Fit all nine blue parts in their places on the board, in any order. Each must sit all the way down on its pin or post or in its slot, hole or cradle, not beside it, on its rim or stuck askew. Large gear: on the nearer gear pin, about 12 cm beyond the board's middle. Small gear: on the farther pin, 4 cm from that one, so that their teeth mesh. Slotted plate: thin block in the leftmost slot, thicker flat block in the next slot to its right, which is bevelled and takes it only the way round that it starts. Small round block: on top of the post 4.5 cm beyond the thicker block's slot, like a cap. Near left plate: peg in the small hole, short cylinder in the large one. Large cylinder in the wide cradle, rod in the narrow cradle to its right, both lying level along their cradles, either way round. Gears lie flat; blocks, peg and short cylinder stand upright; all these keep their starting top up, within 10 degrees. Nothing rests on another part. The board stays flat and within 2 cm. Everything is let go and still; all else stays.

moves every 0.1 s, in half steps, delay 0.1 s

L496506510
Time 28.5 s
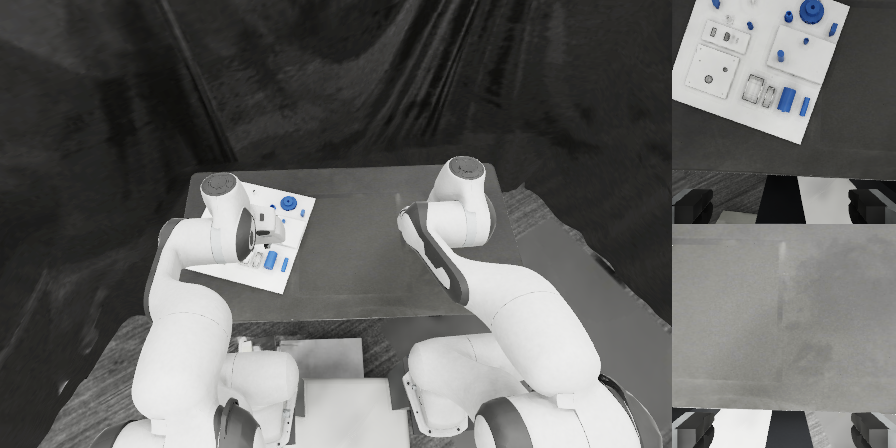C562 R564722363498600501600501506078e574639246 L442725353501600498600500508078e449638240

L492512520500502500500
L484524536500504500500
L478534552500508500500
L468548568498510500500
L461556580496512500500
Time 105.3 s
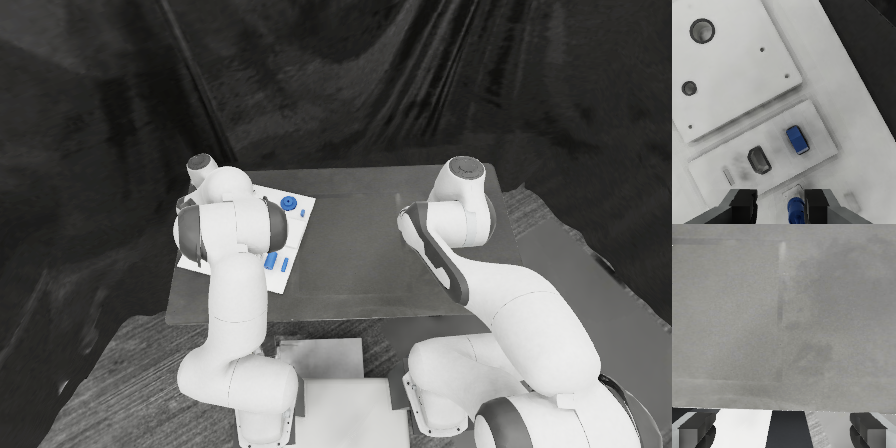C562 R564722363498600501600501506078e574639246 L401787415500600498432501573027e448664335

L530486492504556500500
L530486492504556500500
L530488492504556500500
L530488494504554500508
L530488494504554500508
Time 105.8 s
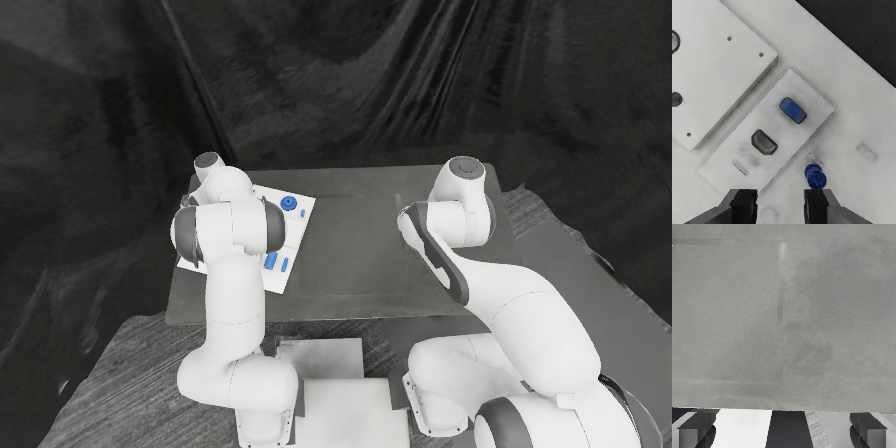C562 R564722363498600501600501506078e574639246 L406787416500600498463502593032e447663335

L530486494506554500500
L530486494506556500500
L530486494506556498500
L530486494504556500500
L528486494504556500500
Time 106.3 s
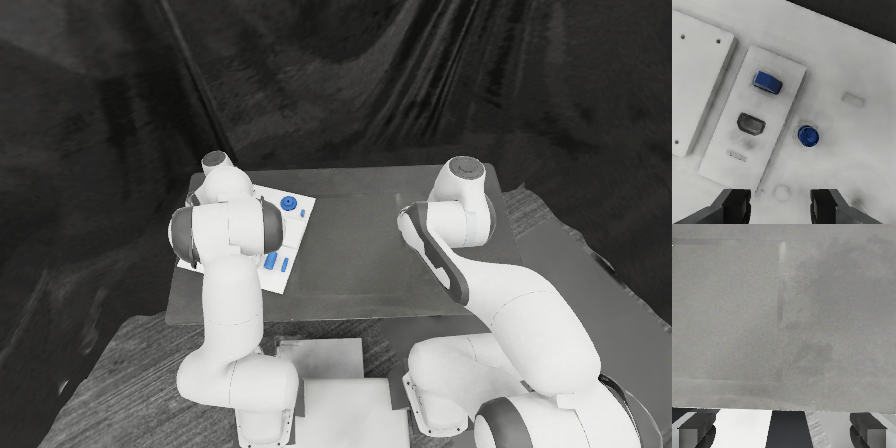C562 R564722363498600501600501506078e574639246 L412787417500600498497502600034e446662334

L528486496504554500500
L530486496506554500500
L530486496506556500500
L530486496506556500500
L530486496506556500500
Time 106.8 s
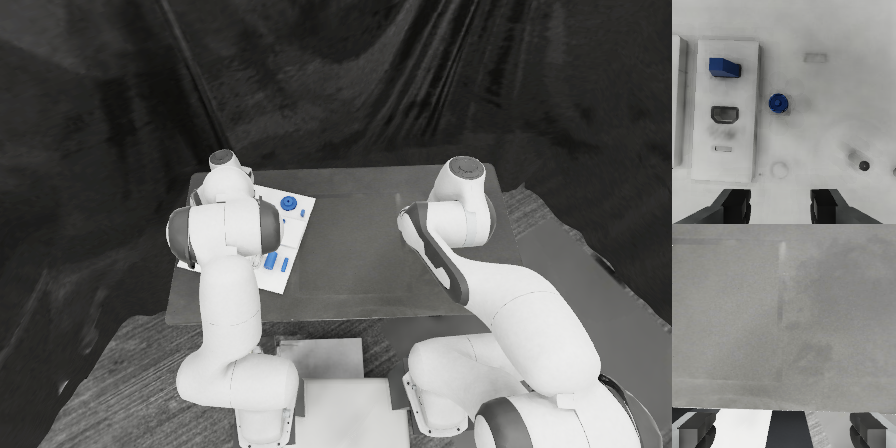C562 R564722363498600501600501506078e574639246 L417787419500600498531502595034e445662334

L530486496506556500500
L530486496506556500500
L530486496504556500500
L530486498504556500500
L530486498506556500500
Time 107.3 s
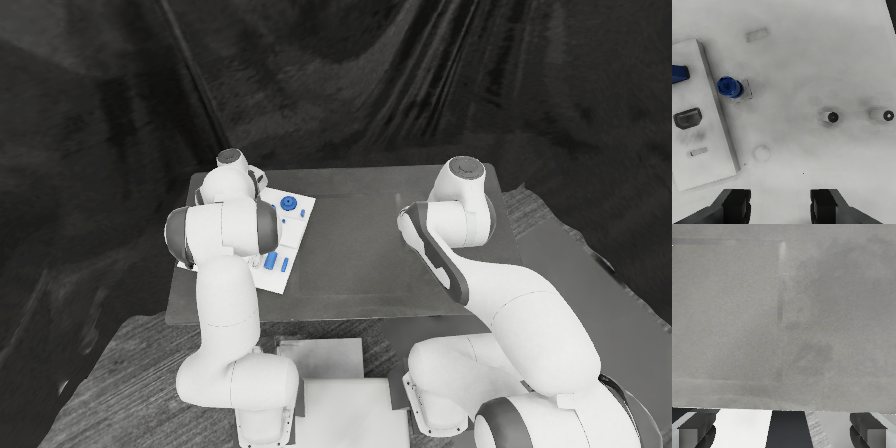C562 R564722363498600501600501506078e574639246 L422788420500600497561502579034e445662334

L528484500506556498500
L528484500506556498500
L528484502506556500500
L528484502506556500500
L530486504506556500500
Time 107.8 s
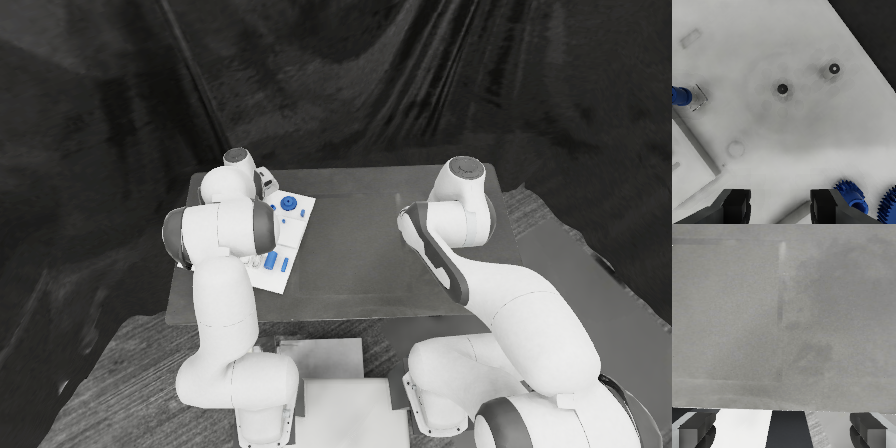C562 R564722363498600501600501506078e574639246 L427788421500600497584501554034e444661333

L530486504506556500500
L528486506506556500500
L528486508506556500500
L528488508506556500500
L528490510506556500500
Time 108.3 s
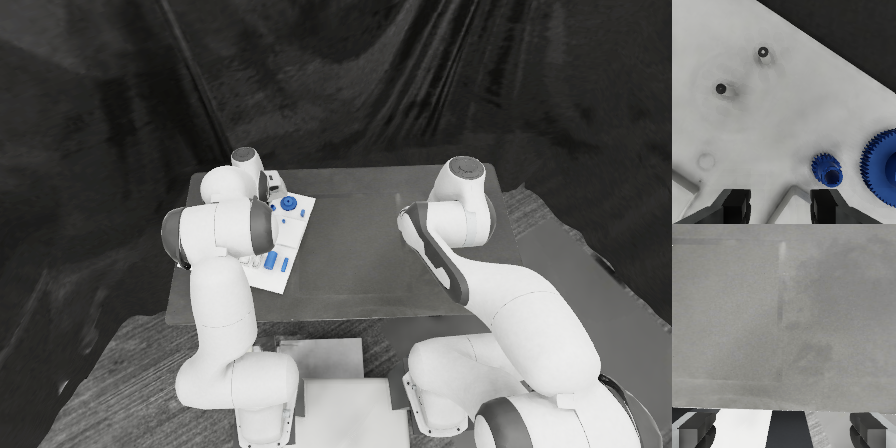C562 R564722363498600501600501506078e574639246 L432788421500600497597500526034e443661333

L528492510506556500500
L520492508506540500500
L518494508506536500500
L518496508504536500500
L518498510504536500500
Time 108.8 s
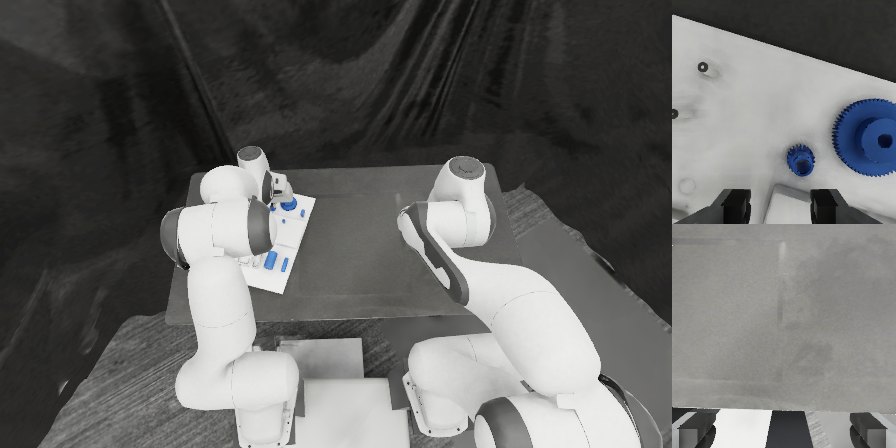C562 R564722363498600501600501506078e574639246 L436788422500600497600500499034e442662333

L516502510504538500500
L516508510504540500500
L514512510504538498500
L510508510504528498500
L506504510506516500500
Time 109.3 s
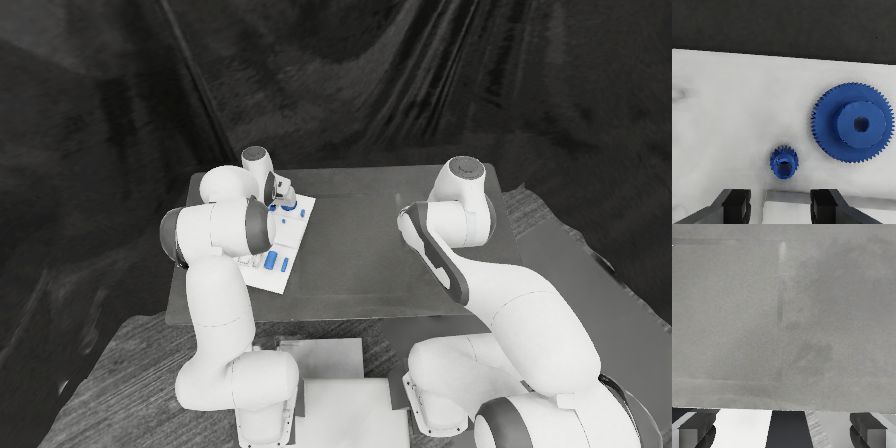C562 R564722363498600501600501506078e574639246 L439789422500600497598499478034e442662334

L504500510506510500500
L504498508506506500500
L504498508506506500500
L504498508506506500500
L504498506504504500500
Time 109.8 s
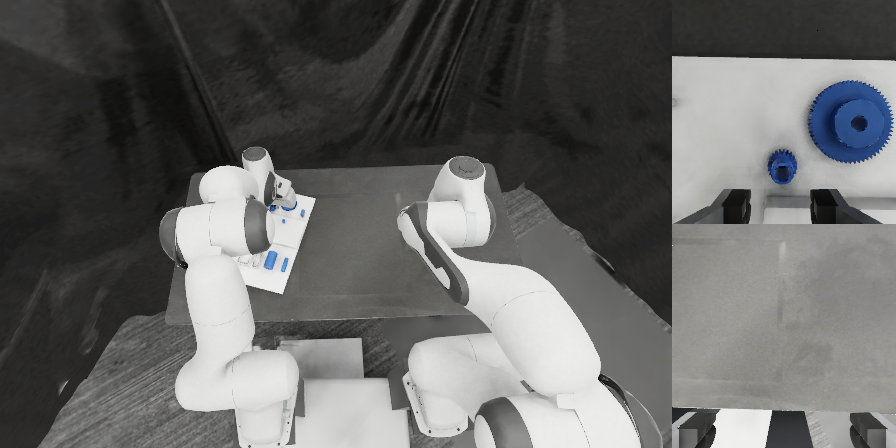C562 R564722363498600501600501506078e574639246 L439789423500600498597500475034e441663334

hold
hold
hold
hold
hold
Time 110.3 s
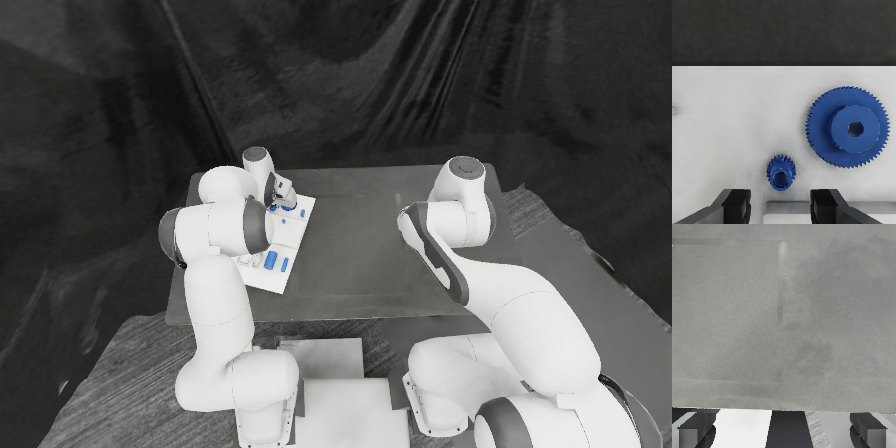C562 R564722363498600501600501506078e574639246 L439789424500600499597500474034e441663335

L500508502
L502514506
L502514508
L502516510
L502518510
L500516510
L500514510
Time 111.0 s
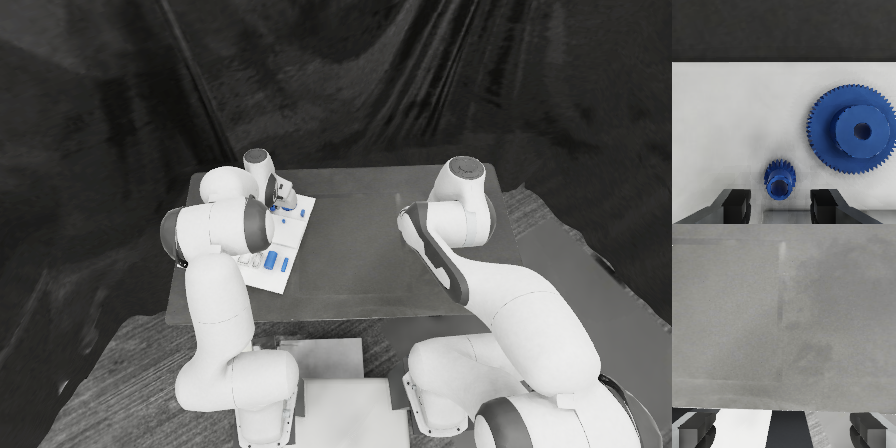C562 R564722363498600501600501506078e574639246 L439792424500600499597500474034e441665336

L500512508
L500510508
L500508508
L500506508
L500504508
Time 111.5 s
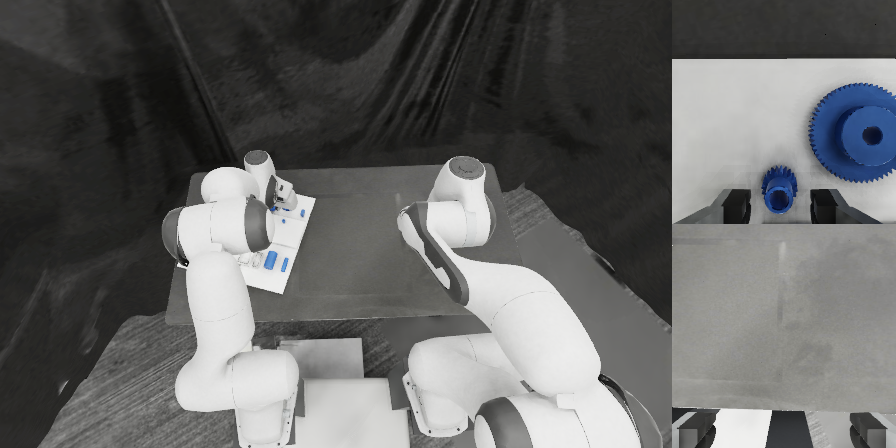C562 R564722363498600501600501506078e574639246 L439794424500600499597500474034e440666337

L500502506
L500502506
L500500506
L500500506
hold
hold
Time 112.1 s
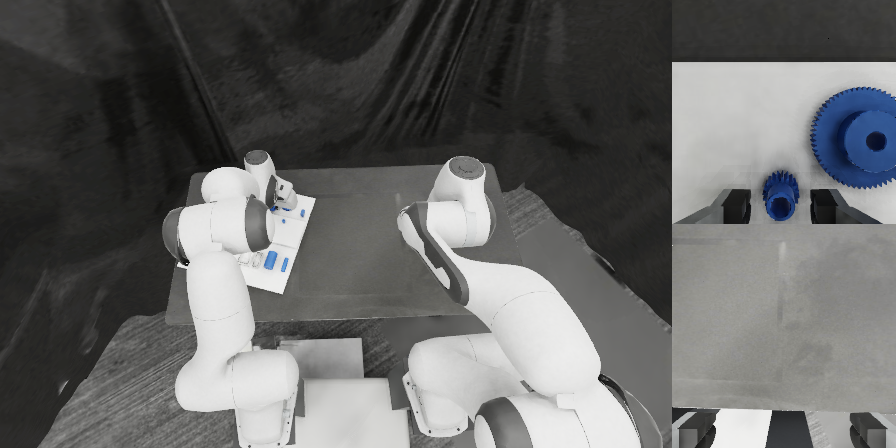C562 R564722363498600501600501506078e574639246 L439794425500600500597500474034e440666337

hold
hold
hold
hold
L500500498500500500467
L500500498500500500467
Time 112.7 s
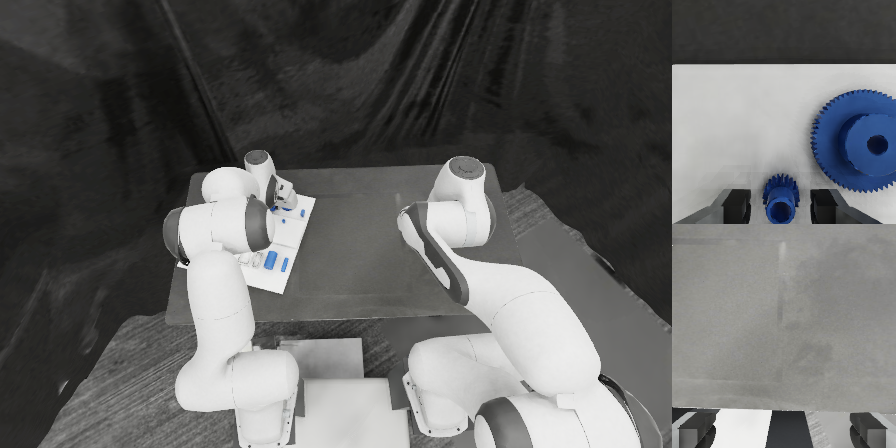C562 R564722363498600501600501506078e574639246 L439794425500600500597500474018e440667337

L500500498500500500483
L500500498500500500487
L500500498500500500487
L498500498500500500487
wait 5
L500492494
L502484488
L502476488
L502468488
L496456492
L492448496
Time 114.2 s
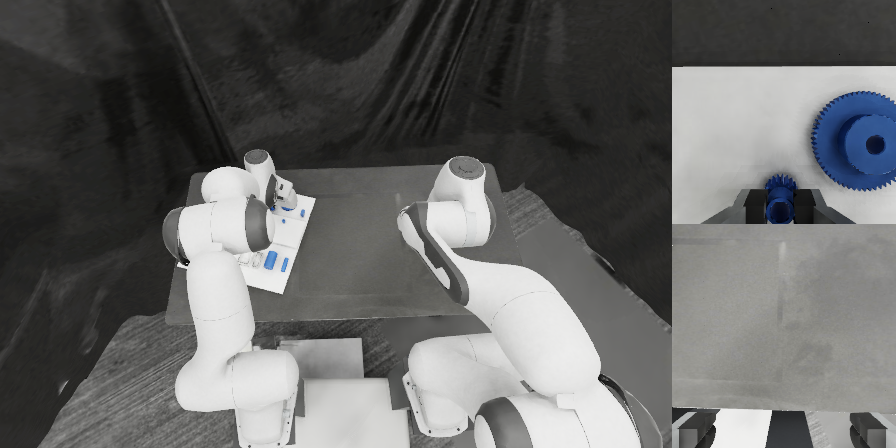C562 R564722363498600501600501506078e574639246 L439792426500600500597500474014e440666336

L476448512
L460454526
L444466544
L436480554
L446492552
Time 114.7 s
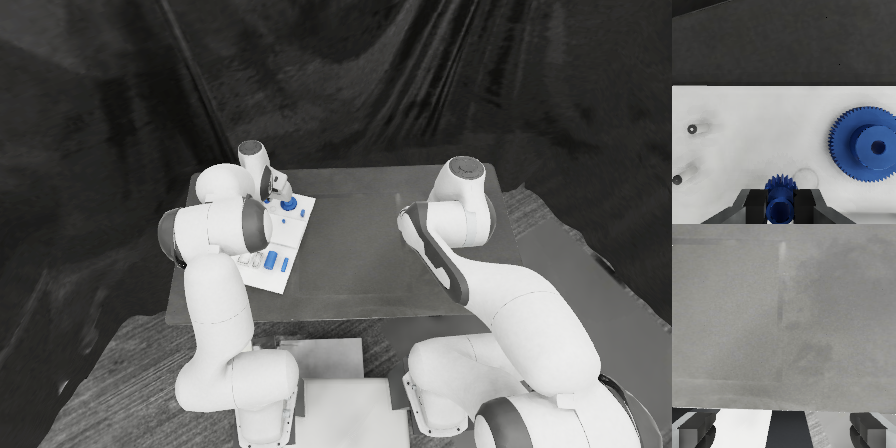C562 R564722363498600501600501506078e574639246 L431785431499600501597501475014e439665336

L454504552
L464512548
L470512544
L474510538
L480506532
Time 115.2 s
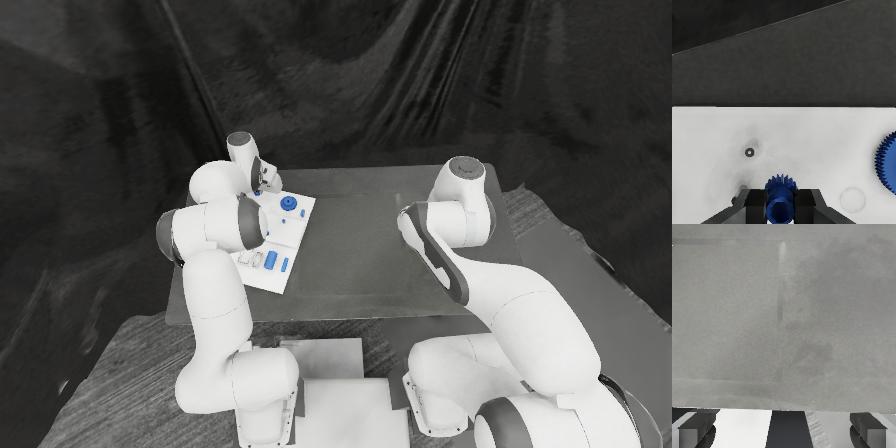C562 R564722363498600501600501506078e574639246 L425786437499600500597501475014e436669338

L482506528
L486508524
L486510522
L486512520
L484512520
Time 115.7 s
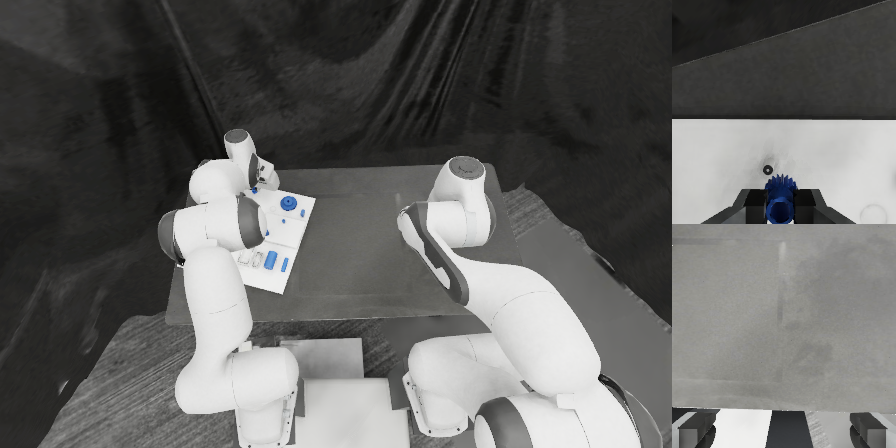C562 R564722363498600501600501506078e574639246 L422788440498600500597502475014e435673341

L488508518
L492504514
L496500510
L496498508
L498498506
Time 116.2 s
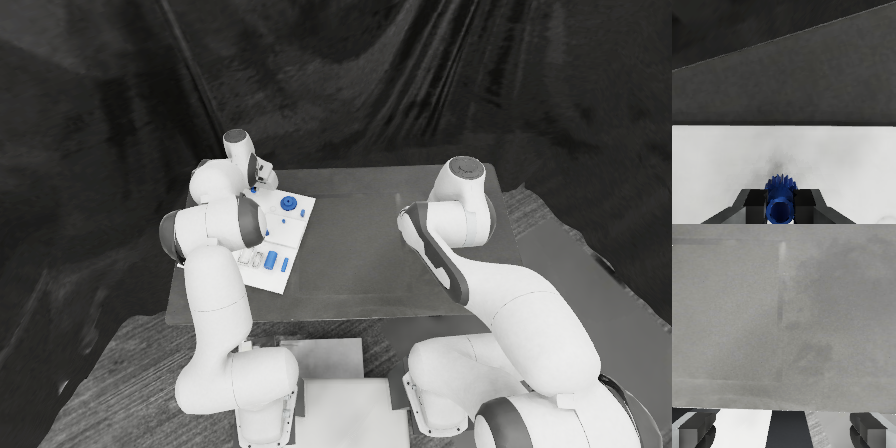C562 R564722363498600501600501506078e574639246 L421789442498600500597502475014e434675341

L498498506
L498498506
L500500504
hold
L504500502
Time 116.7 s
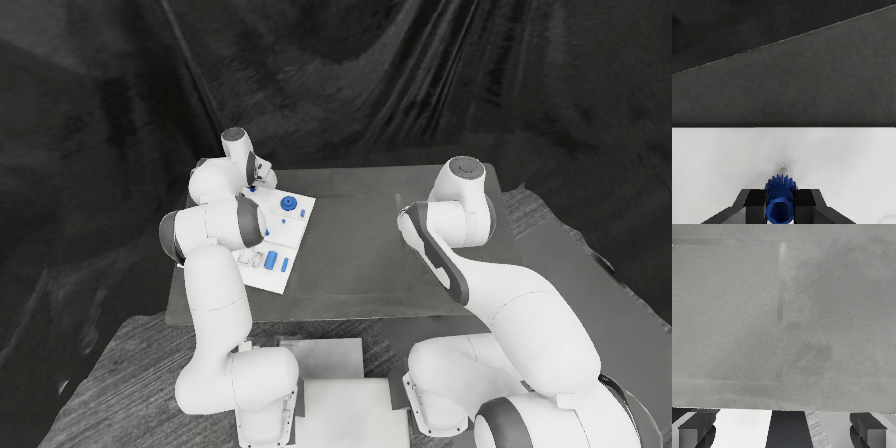C562 R564722363498600501600501506078e574639246 L420788442500600500597500474014e434676342

L504500500
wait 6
L500500498
hold
L500502498
hold
hold
hold
L500504498
L500504498
L500504498
hold
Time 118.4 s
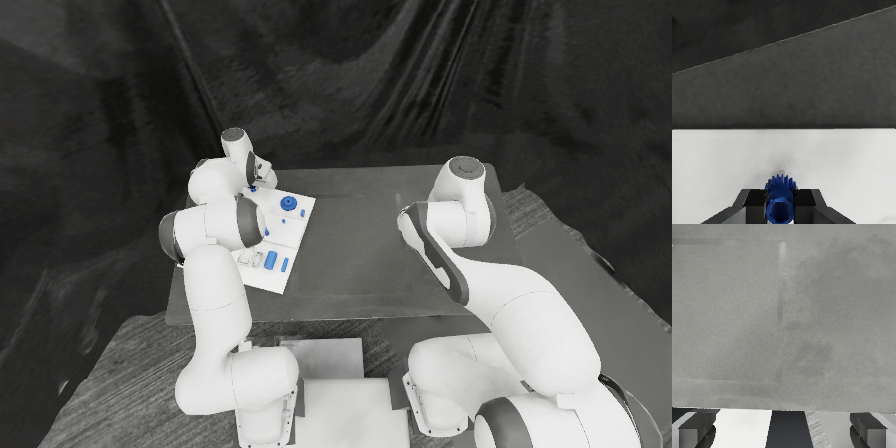C562 R564722363498600501600501506078e574639246 L421789442500600499597499474014e433676342

hold
L500502500
hold
hold
L500502500
L500502500
L500502502
L500504502
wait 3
L500502502
hold
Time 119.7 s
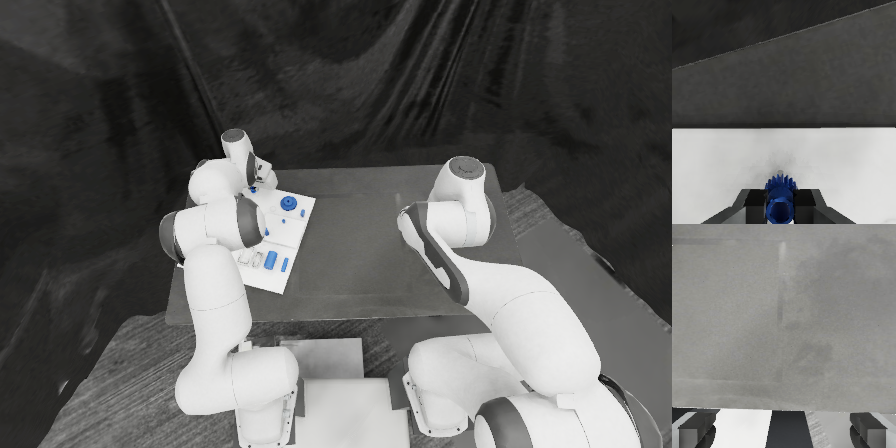C562 R564722363498600501600501506078e574639246 L421790442501600499597499474014e433676342

hold
L500502500
hold
L500502500
L500504500
L500504500
L500506500
L500508500
